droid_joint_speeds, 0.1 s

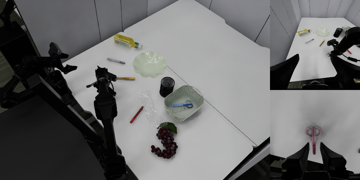R joints 67 140 -113 1 69 37, 196 133 46, 1 1 -100, 45 -89 0, 34. L joints -3 -2 -29 1 66 -2, 96 309 257, 85 -2 -53, 0 -100 3, 100. Camera -105 -611 1259, 32 46 -83, 82 -57 0

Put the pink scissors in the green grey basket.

[-0.01, 0.01, -0.02, 0.01, 0.01, -0.01, 0.66, 0.00, 0.00, 0.00, 0.00, 0.00, 0.00, 0.00]
